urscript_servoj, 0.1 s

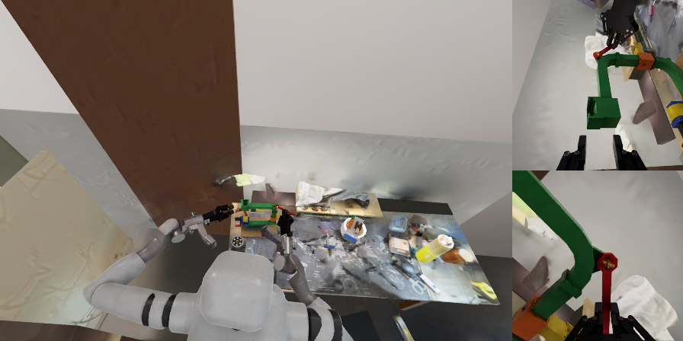R joints -4 29 -32 -115 -27 29 -24, 498 -160 194, 100 2 5, -2 -66 75, 10. L joints -22 66 40 -109 24 -25 0, 451 104 251, 52 -85 -10, -14 3 -99, 32. Camera -102 -39 1193, 65 4 -76, 8 -100 2
servoj([-0.0729, 0.5021, -0.5565, -1.9985, -0.4782, 0.5125, -0.4128]) # right
rq_move(220) # right
servoj([-0.3866, 1.1569, 0.6970, -1.9069, 0.4225, -0.4412, 0.0027]) # left
rq_move(141) # left

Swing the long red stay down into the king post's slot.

servoj([-0.0807, 0.4688, -0.5507, -1.9910, -0.4566, 0.4988, -0.4299]) # right
rq_move(255) # right
